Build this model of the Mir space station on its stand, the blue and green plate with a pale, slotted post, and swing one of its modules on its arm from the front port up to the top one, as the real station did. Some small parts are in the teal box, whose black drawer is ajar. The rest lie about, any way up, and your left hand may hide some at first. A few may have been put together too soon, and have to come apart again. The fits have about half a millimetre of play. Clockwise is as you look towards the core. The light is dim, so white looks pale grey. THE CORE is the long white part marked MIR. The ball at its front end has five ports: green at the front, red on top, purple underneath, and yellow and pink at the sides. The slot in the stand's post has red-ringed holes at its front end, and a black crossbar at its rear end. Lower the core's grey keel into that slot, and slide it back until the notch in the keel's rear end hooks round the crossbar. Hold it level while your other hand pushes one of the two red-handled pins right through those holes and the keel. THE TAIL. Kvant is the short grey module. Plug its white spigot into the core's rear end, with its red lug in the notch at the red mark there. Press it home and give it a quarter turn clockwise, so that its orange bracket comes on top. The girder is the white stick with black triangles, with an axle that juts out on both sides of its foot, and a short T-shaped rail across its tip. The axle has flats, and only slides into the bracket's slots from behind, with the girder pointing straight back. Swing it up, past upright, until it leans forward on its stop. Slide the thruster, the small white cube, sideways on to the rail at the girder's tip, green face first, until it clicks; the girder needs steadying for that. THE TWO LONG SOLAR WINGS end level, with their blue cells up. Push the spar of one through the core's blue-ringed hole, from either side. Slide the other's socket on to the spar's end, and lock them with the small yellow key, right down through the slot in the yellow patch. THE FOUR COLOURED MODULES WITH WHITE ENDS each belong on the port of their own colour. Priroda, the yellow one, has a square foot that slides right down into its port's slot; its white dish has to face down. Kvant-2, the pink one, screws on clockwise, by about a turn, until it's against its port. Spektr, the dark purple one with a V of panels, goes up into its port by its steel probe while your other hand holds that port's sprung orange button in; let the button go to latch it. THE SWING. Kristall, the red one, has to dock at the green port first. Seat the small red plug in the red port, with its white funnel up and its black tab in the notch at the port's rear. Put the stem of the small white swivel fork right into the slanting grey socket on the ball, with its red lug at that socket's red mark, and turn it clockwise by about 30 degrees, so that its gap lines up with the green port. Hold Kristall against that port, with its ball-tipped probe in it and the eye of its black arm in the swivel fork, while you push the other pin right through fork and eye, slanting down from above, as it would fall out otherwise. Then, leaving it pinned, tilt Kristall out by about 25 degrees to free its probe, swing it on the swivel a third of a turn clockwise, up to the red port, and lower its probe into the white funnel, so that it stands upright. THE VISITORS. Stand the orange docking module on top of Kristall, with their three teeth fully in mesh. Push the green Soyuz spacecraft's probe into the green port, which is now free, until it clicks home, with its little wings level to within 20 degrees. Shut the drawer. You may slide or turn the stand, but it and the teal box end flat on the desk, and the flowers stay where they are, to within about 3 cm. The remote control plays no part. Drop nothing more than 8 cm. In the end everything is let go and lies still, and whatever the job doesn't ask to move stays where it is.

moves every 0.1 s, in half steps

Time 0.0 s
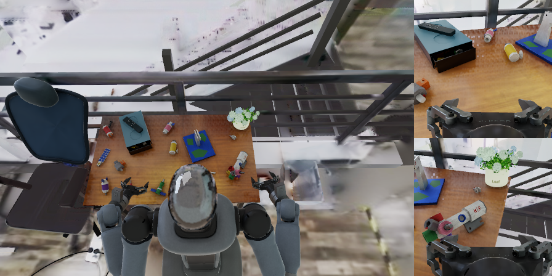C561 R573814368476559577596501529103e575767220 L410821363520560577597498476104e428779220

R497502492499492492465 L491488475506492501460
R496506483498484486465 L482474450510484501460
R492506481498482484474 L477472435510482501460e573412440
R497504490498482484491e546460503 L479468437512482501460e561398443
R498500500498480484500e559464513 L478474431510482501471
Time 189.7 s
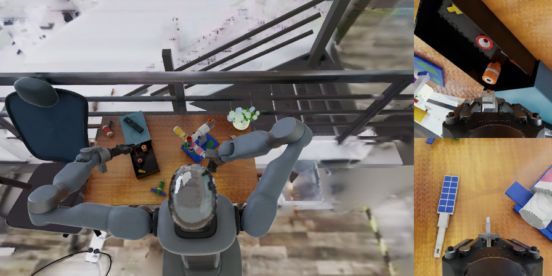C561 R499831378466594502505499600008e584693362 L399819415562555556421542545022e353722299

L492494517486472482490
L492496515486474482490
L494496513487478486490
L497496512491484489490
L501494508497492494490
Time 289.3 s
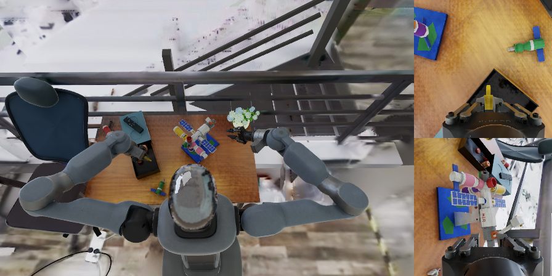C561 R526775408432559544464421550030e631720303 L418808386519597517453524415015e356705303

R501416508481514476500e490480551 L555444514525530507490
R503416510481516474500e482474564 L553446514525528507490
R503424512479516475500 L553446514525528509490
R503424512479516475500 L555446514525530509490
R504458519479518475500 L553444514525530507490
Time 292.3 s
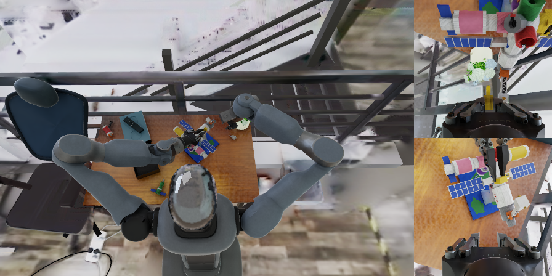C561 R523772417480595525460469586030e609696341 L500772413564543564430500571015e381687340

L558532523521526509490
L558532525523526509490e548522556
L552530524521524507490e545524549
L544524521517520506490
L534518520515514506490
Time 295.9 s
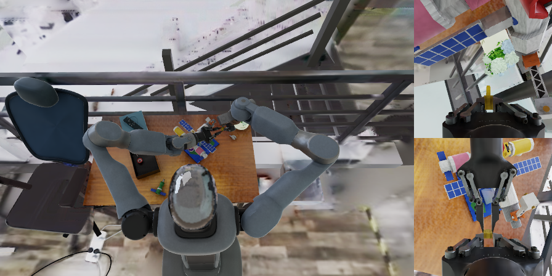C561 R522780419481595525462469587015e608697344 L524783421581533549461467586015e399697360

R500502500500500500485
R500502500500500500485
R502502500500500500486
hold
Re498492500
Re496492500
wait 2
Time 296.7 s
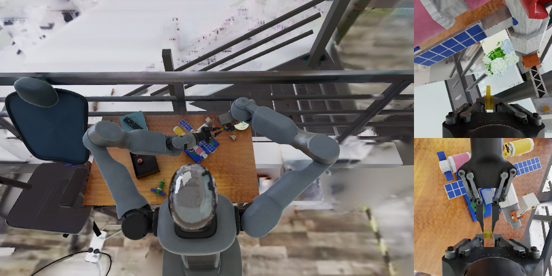C561 R522781419480595525462469587015e607696343 L524783421581533549461467586015e399697360

L500500500500500500514
L500500500500500500512
L500500500500500500510
hold
hold
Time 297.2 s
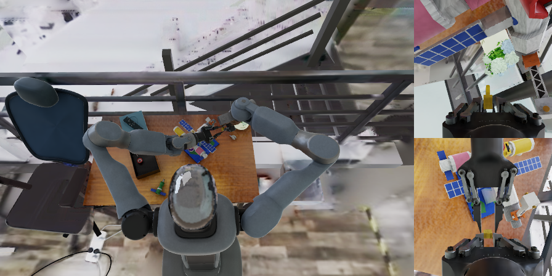C561 R523781419481595525462469587015e607696343 L524783421581533549461467586026e399697360

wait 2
L491498495
L483494490
L479494488
L489496491
L491498493
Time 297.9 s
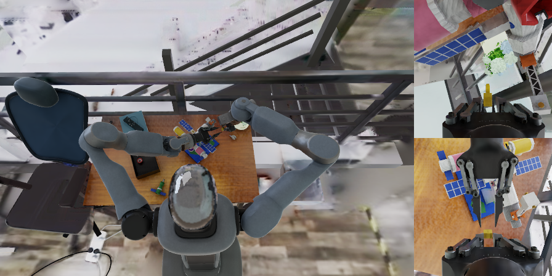C561 R523781419481595525462469587015e607696343 L521782419581533549461467586026e396696358

L491496493
L489496493
L489498493e483504490
L489498495e481506490
L491498493
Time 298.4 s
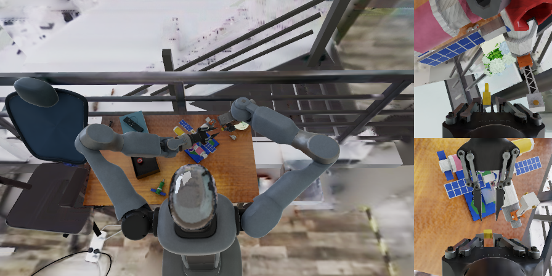C561 R523781419481595525462469587015e607696344 L518781418581533549461467586026e393696356

L497498494
hold
hold
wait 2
R472510497496496496490 L482486478501500506500
R442518493493490491490 L467474456505498513500
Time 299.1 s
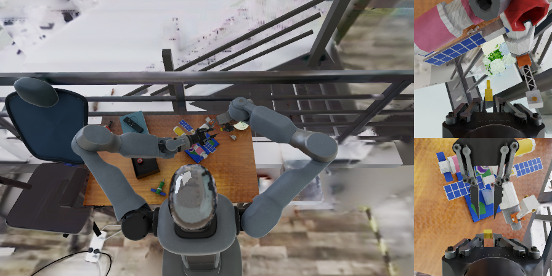C561 R519782418482596523460471587015e605695346 L515779415579535550462465586026e391693353

R431522490491488491490 L466464446504498515500
R464500496491488491490 L469468442502500514500
R492480497489486489490 L464466445504500515500
R504466504491486487490 L464468445504500515500
R473482511493488489490 L460468449504498517500
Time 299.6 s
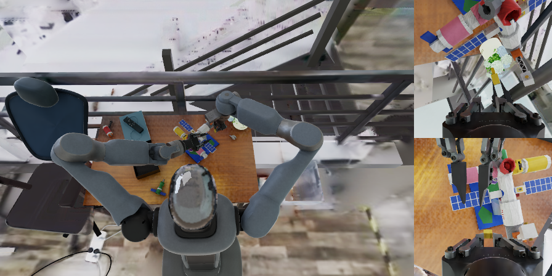C561 R512780417490599513446483583015e592691355 L505771402573544552466457584026e383682338

R444496518493488489490 L453470454504498519500
R432504516491488491490 L453472458506500517500
R433504520493490491490 L445484488506498517500
R433504520493490491490 L438496513506498519500
R431504518493490491490 L436498527506498519500
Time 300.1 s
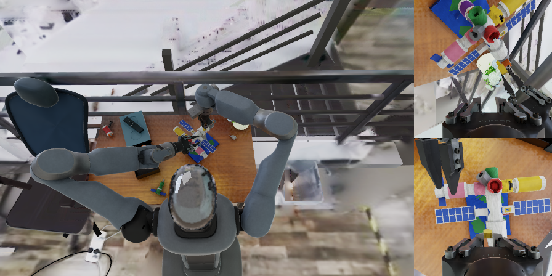C561 R495781420498600505437494577015e571689365 L491768398564553555474448581026e377676321

R435504519493492493490 L439502537506496515500
R442504517493492493490 L447504540505496513500
R452504517495494493490e424498513 L455506537503498510500
R460502513496496496490e437494507 L464502532503498508500
R476500513498496496490 L473502523501498506500
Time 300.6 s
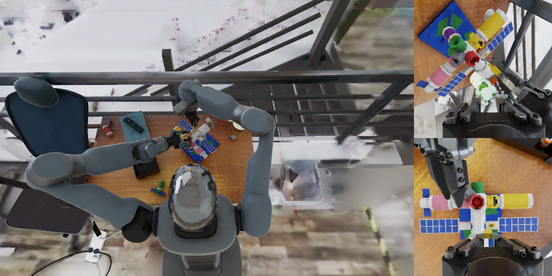C561 R482783423503600500432502573015e553690370 L481769405558558557478443579026e376674317

R487506509 L486500513
R496516504 L495500507e496506502
R498520502 L498502504e496508502
R496516502
R496512502
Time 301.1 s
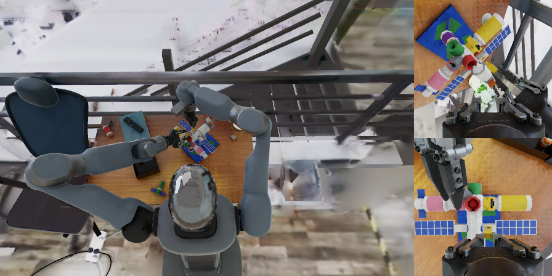C561 R480786423503600500431503572015e549692371 L479769406557558558479443579026e375675316

R498512502
R498512502e488496499
R498512502e486496498
R498506502
hold
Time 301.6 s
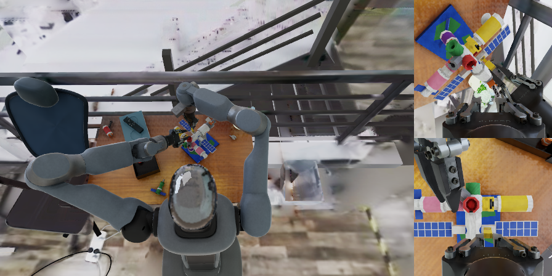C561 R480789424504600500431503572015e548692371 L479769406557558558479443579026e375675316

hold
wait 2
R500500504
R499502506500500502490
R500506504
R502510500
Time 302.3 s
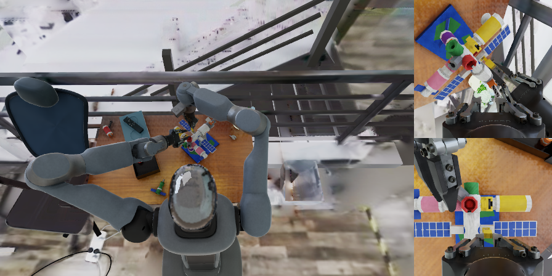C561 R480789424503600500431502572015e548692372 L479769406557558558479443579026e375675316

R502510500
R502510498
R502512498
R504516498
R500500500
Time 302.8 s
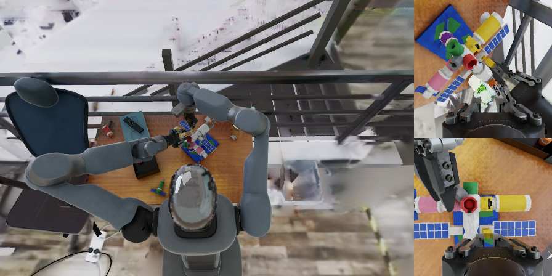C561 R479790425502600500431501572015e548693372 L479769406557558558479443579026e375675316

hold
hold
hold
hold
R502498498
R502492498
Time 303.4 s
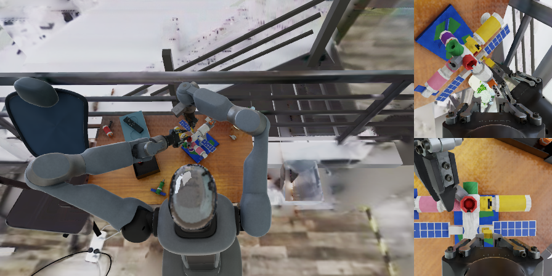C561 R480790425503600500431502572015e548693372 L479769406557558558479443579026e375675316

R504492496
R504494496498498502490
R502496496
hold
hold
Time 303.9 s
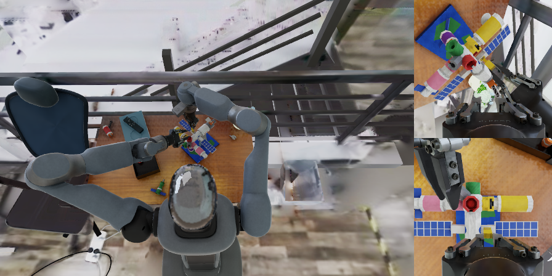C561 R480789424502600499430503572015e548692372 L479769406557558558479443579026e375675316

hold
R500502500502500500490
R500504498504500498490
R500506500
R500508502
R500510502
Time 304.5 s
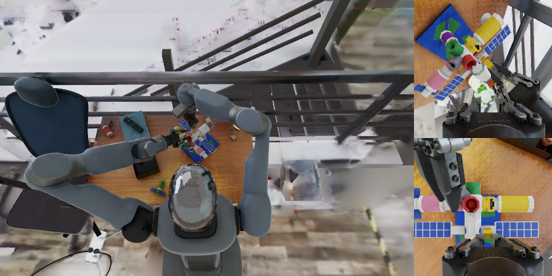C561 R480790424503600500430502572015e549692372 L479769406557558558479443579026e375675316

R500510500
R500510500
R500512502
R500514502
R500512500
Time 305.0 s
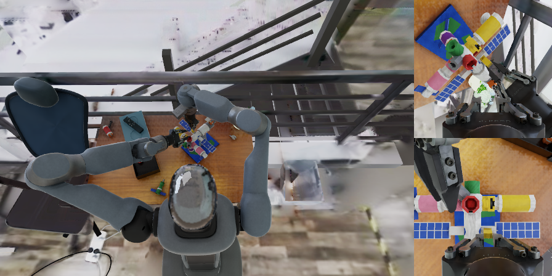C561 R480793424503600500430502572015e549693372 L479769406557558558479443579026e375675316

R500512498
R500510500
R500510500
R500510500
R500506500
